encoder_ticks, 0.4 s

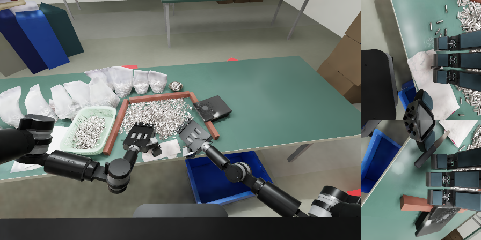R joints 112 -76 -125 -58 60 -9 -70, 508 -62 43, 18 -36 -91, -98 -3 -19, 10, tips -111 -72 125, -92 -89 114, -64 -102 117, -43 -122 111. L joints -131 -68 8 89 33 -87 76, 468 131 53, -23 -7 -97, 83 50 -23, 29, tips -111 68 129, -99 101 127, -76 120 124, -53 139 119. Torso joints 13. Base. Camera 43 0 808, 63 0 -77, 0 -100 0
3327,1186,625,1383,2733,1945,1248,10,-111,-72,125,-92,-89,114,-64,-102,117,-43,-122,111,559,1277,2141,3058,2428,1053,2912,29,-111,68,129,-99,101,127,-76,120,124,-53,139,119,13,0,0,2048

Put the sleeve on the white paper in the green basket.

3327,1186,625,1383,2733,1945,1248,9,-111,-72,125,-93,-90,114,-64,-102,117,-43,-122,112,497,1412,2162,3209,2411,1018,2917,29,-111,67,130,-100,101,127,-76,120,124,-53,139,119,13,0,0,2048
